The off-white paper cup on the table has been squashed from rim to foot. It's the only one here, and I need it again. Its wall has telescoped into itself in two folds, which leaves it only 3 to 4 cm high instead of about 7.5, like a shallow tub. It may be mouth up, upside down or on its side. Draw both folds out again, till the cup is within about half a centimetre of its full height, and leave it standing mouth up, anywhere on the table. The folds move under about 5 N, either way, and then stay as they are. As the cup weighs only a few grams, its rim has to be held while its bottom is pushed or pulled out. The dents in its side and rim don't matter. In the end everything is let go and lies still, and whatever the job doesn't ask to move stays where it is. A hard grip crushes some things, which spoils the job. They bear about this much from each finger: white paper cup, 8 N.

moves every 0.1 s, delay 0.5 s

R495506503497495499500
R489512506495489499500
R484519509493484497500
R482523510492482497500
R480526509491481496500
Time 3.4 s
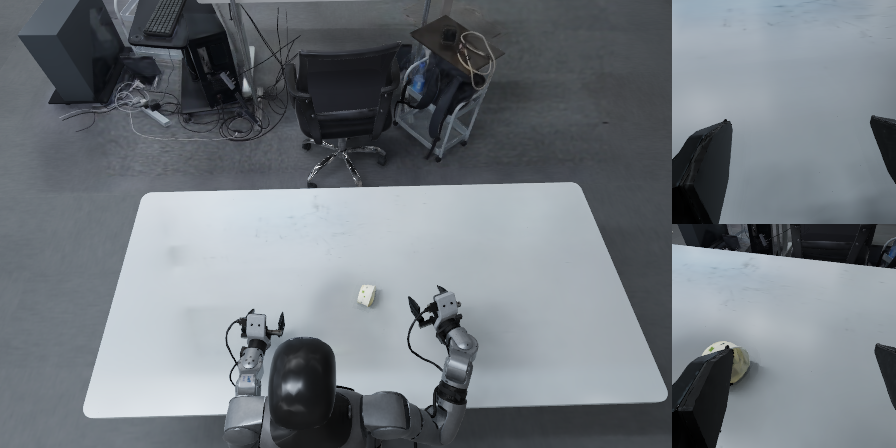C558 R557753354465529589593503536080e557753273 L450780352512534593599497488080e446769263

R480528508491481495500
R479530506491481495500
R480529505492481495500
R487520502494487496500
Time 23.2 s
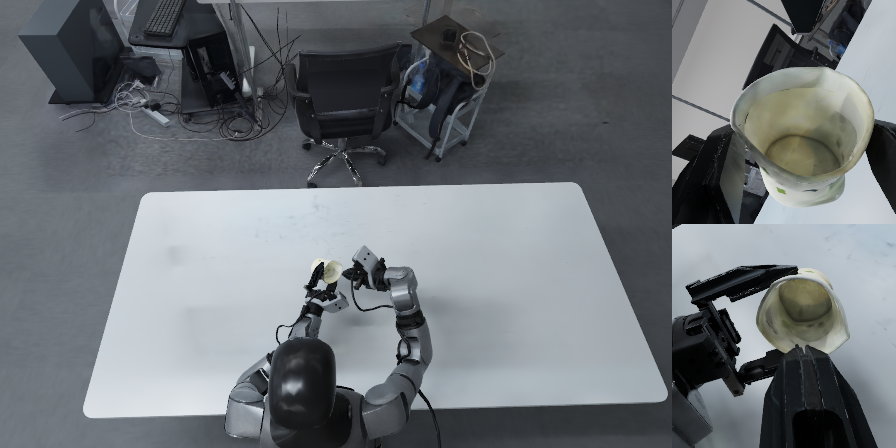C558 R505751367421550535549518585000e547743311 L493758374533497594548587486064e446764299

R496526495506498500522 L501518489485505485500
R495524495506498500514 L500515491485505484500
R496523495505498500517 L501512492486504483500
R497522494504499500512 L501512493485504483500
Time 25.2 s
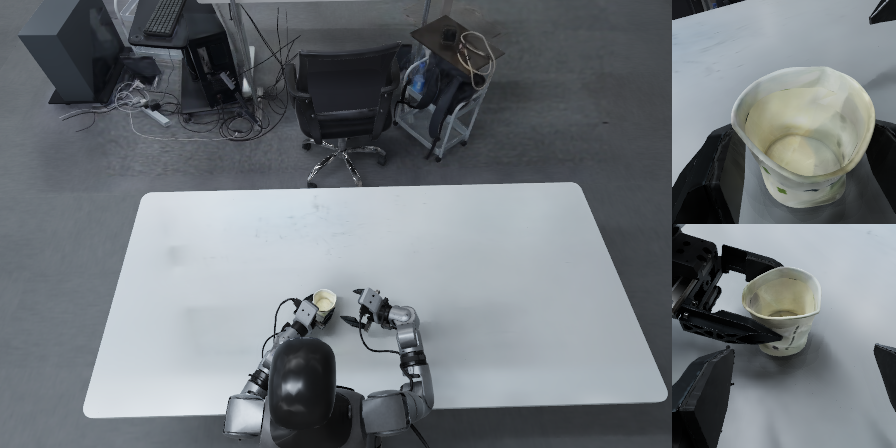C558 R507776355417541539543501590079e548758289 L491785361559525577579502439064e442769284

R499499495 L505499497
R499500496 L505499497
R499501497 L505499497
R498501497 L505499497
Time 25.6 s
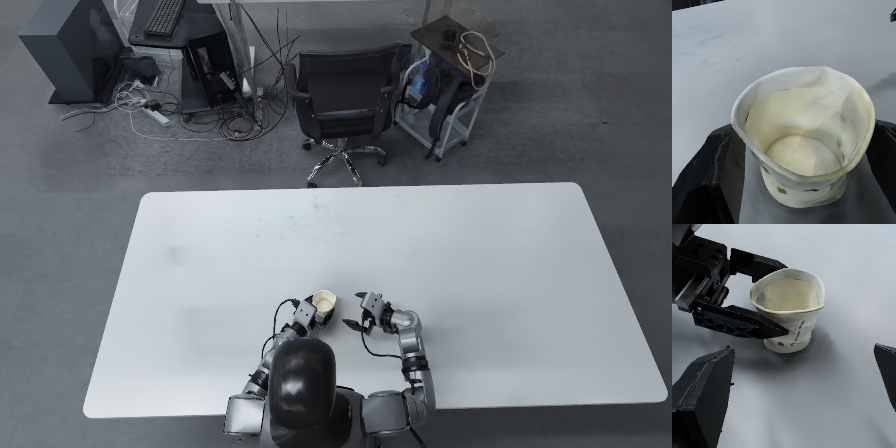C558 R508776352417540540544501590079e549759287 L491787361559525576579499439064e443769283

R498501497 L505500497
R499501497 L504500498
R499501498 L503500498
hold
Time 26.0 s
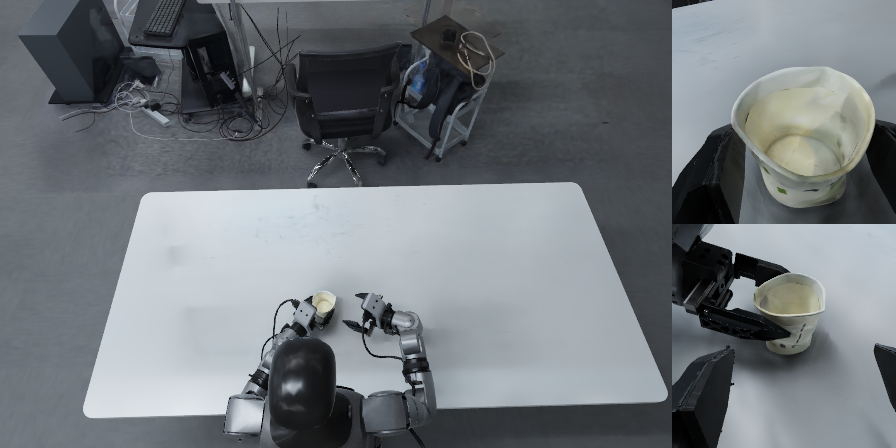C558 R509776352417539540544500590079e549759286 L491787361560525576579499439064e443769283

hold
hold
hold
L500500500500500500516
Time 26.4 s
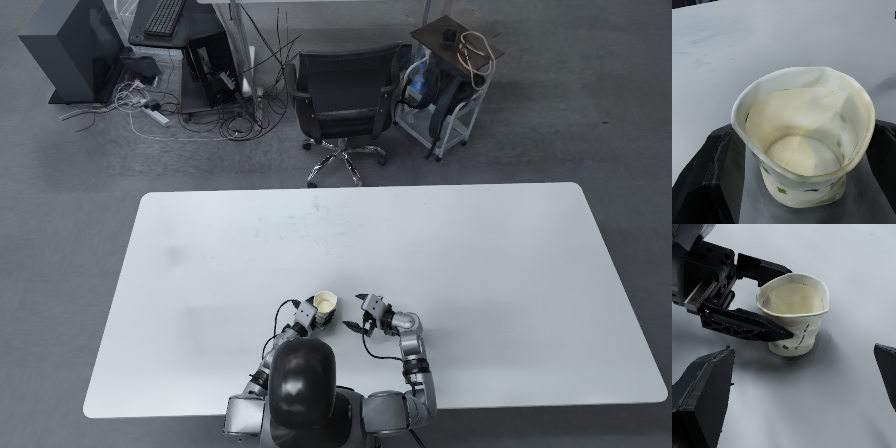C558 R508776351417539540544501590079e549759285 L492787361561524576578497438064e443769283

L500500500500500500516
L500500500500500501509
hold
hold
hold
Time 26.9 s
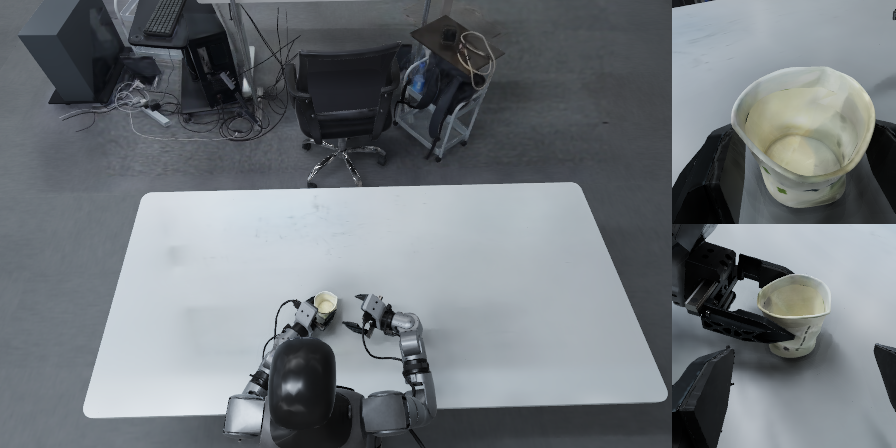C558 R508776351417539540543501590079e549759285 L492787360561524575578497438067e443769283

L492497492
L484493484
L473481475
L465471471
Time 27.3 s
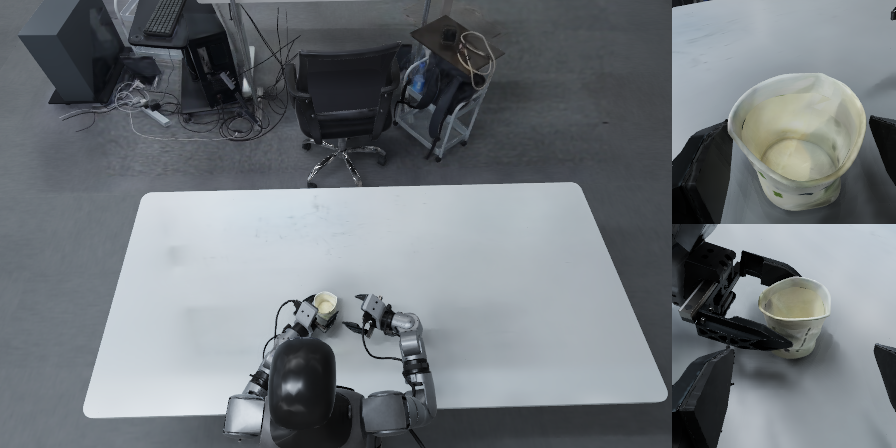C558 R508776351417539540543501590079e549759285 L492787360561524575578497437079e443769283

L470465478
L477465488
L487478496
L492492499
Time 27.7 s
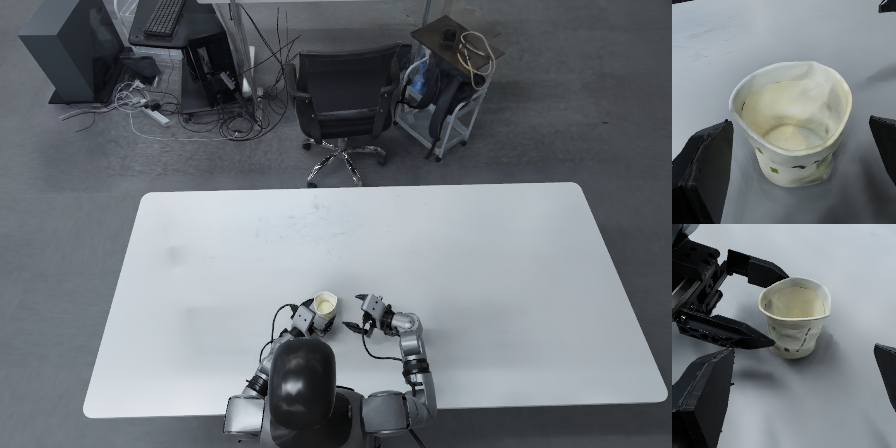C558 R508776351417539540543501590079e549759285 L489786356561526575578497438079e440769279

L496499500
L497501501
L497501501
L497501501
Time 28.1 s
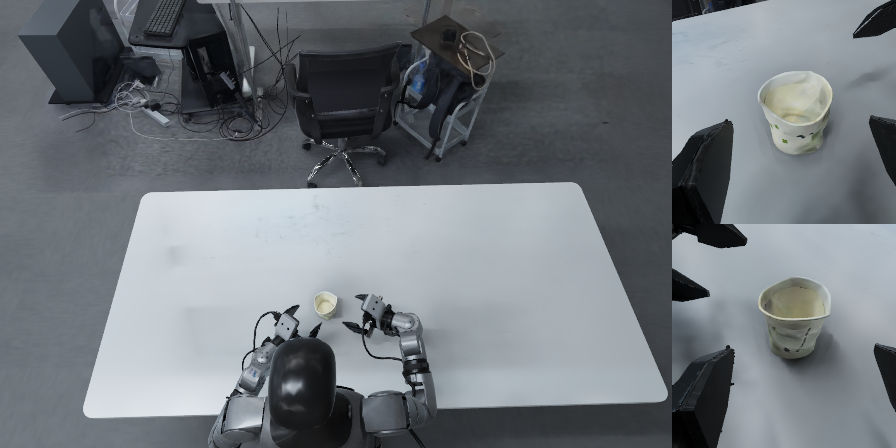C558 R508776351417539540543501590079e549759285 L480777348561524575578497437079e432766271

L497501501
L498501500
hold
hold
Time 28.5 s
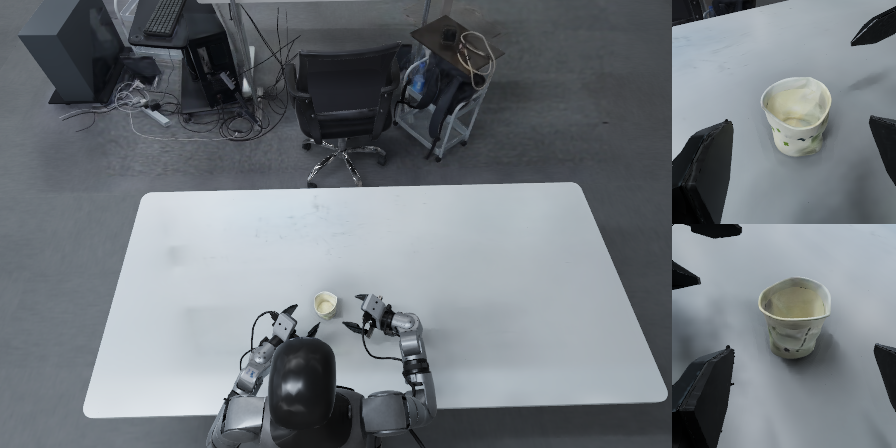C558 R508776351417539540543501590079e549759285 L479775348562524575578497437079e432766270

hold
hold
R490506504
R481513508
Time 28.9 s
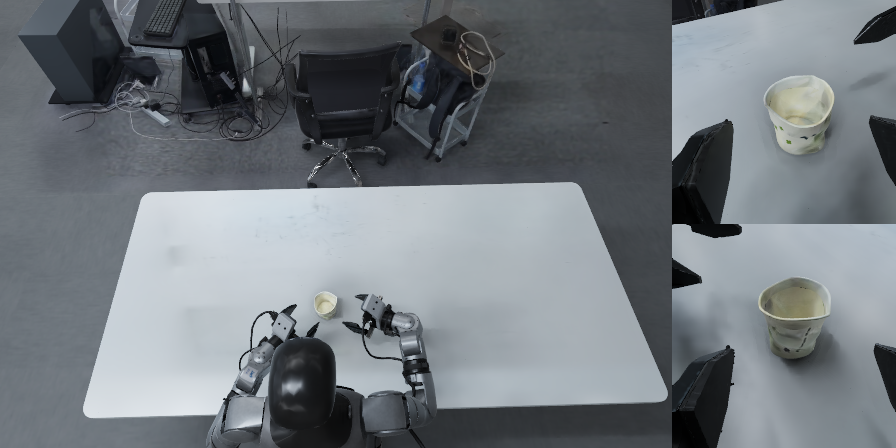C558 R508776351417539540543501590079e549759285 L479775348561524575578497438079e431766270

R473520513
R472521515
R474520513
R479517511
R482514509
R485511508
R487509507
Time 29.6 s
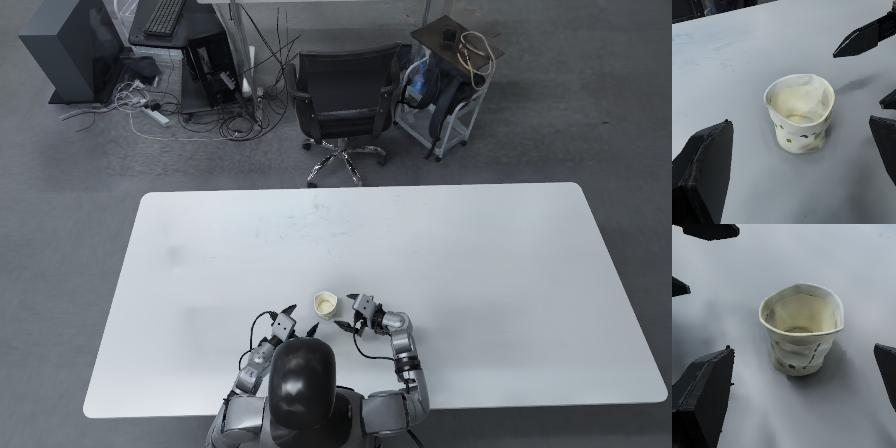C558 R501780353416537540543502590079e545761288 L478775348561524575578497438079e431766270

R492505504
R493503503
R493502504
R492503505
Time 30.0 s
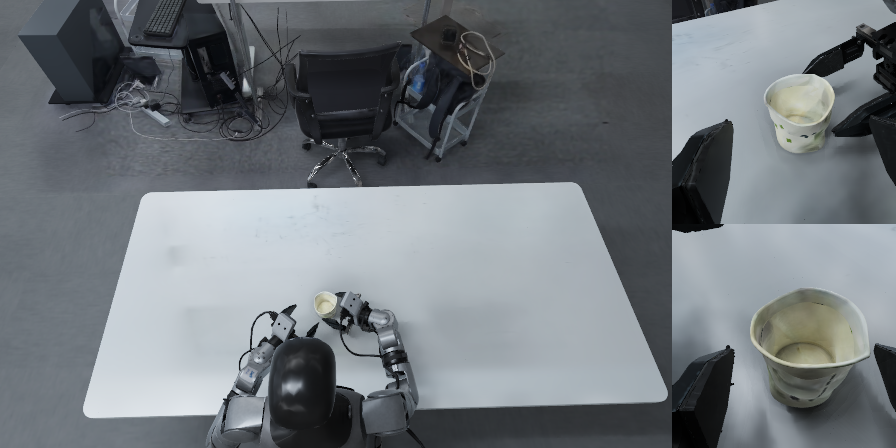C558 R493785357416538540544502590079e539762292 L478775348561524575578497438079e431766270

R491503505
R491503504
R492503504
R494502503501499499495
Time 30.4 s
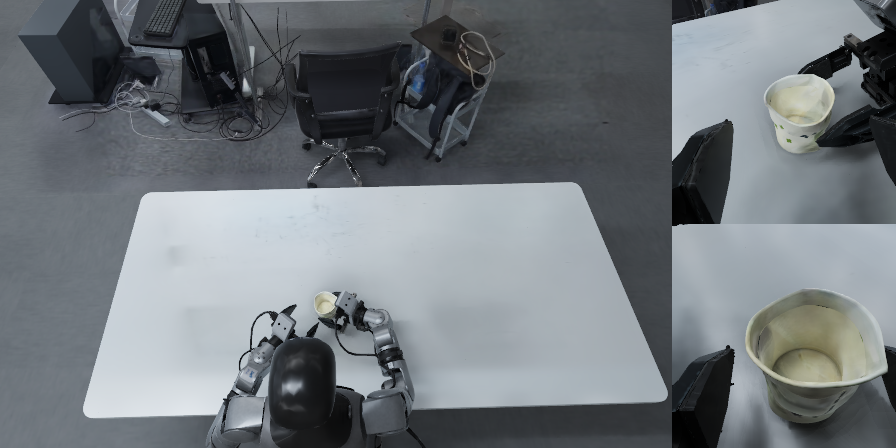C558 R491787358417538540544502590079e537762293 L478775348561524575578497438079e431766270

R496500502501499499495
R497499501501499499494
R497499501501499499494
R497499501501499499494
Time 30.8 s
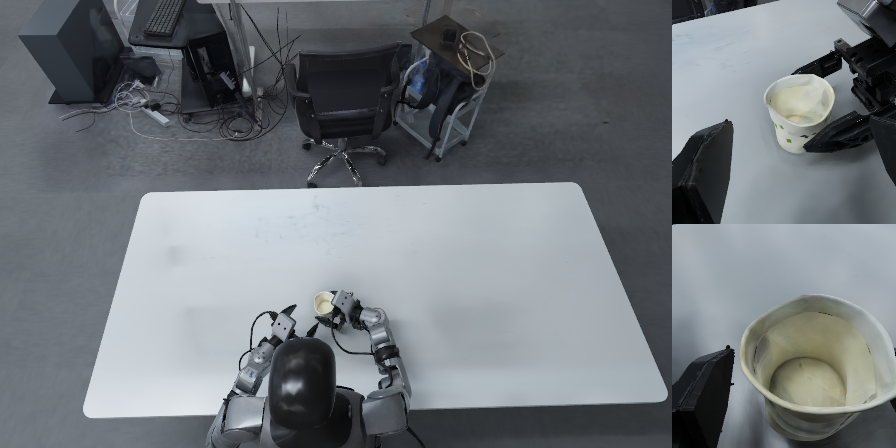C558 R488788359417538540544502590079e536762295 L478775348561524575578497438079e431766270

R497499501501499499494
R498499501501499499494
R499499500500500499494
R499500500500500500494
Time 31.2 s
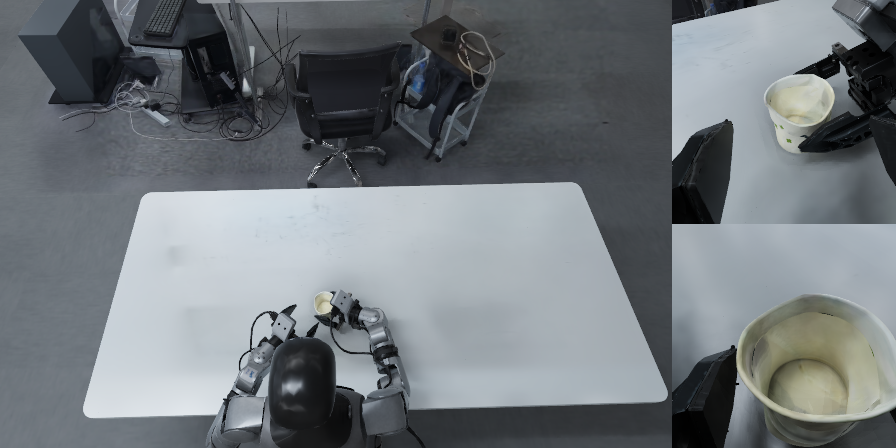C558 R488789359417539540544502590073e535762295 L478775348561524575578497438079e431766270

R500500500500500500495
R500500500500500500495
R500500500500500500507
hold
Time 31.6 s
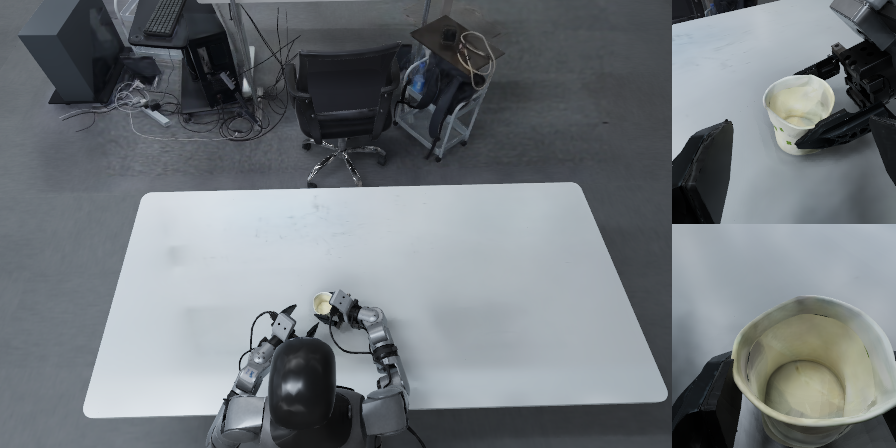C558 R487789360417539540544501590066e535762296 L478775348561524575578497438079e431766270

hold
hold
R501493500502500499500 L496495496496499497487
R501485500505499498500 L493491492493498495487
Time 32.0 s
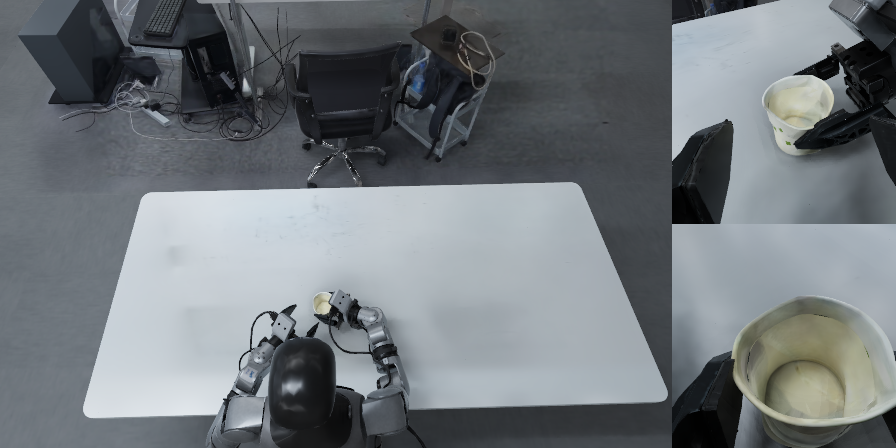C558 R487789360417539540544501590065e535762296 L478775348561524575578497438079e431766270

R502482500512499496500 L493490491491498495482
R503485500517500494500 L495491492491498495488
R503486500520499493500 L498492493492498496482
R503484501522499493500 L500494494492498496487
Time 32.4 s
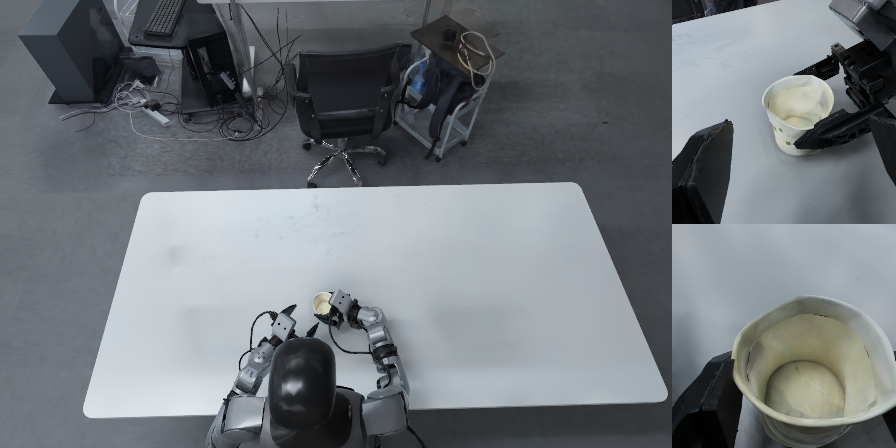C558 R487788360417539540543501590065e535762295 L478775348561524575578497438076e431766270

R504485500522499493500 L504494495492498497480
R504486500522500494500 L506494497492498497486
R505487500522501494500 L509496498493499498479
R506488500522501494500 L510498499493499498485e506503514
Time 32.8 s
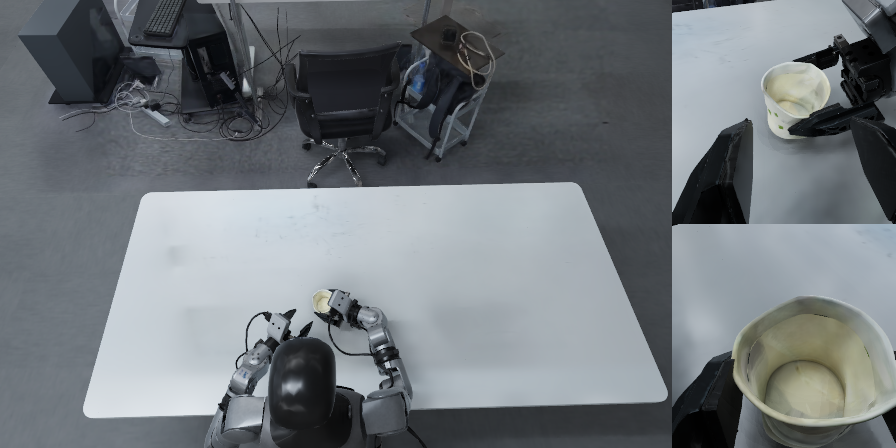C558 R487783360418536545542486589065e536762294 L476771345561527575579486440053e431765269

R507489499522501494500 L513499500493500499482e507503517
R508490499522501494500 L516499500493501500488
R510493499521502494500 L520501501494501501491
R512495499521503495500 L521503502494501502500
